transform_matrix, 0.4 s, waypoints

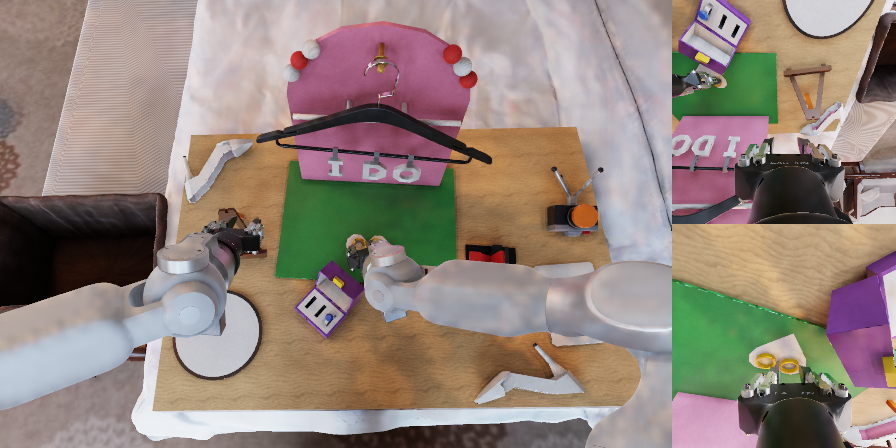R 558 53 93, 53 24 -81, -41 91 0, 31. L 491 252 316, 68 5 -73, -7 100 1, 39. Camera 167 26 1077, 40 8 -91, 14 -99 -2
right matrix: -0.743 -0.407 0.531 0.558 -0.329 0.913 0.241 0.053 -0.583 0.004 -0.813 0.093; gripper: 0.031
left matrix: -0.732 -0.072 0.677 0.491 -0.048 0.997 0.054 0.252 -0.679 0.007 -0.734 0.316; gripper: 0.039

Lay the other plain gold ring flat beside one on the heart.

right matrix: -0.746 -0.410 0.525 0.558 -0.326 0.912 0.249 0.053 -0.580 0.015 -0.814 0.093; gripper: 0.046
left matrix: -0.733 -0.071 0.677 0.491 -0.047 0.997 0.053 0.252 -0.679 0.007 -0.734 0.316; gripper: 0.038
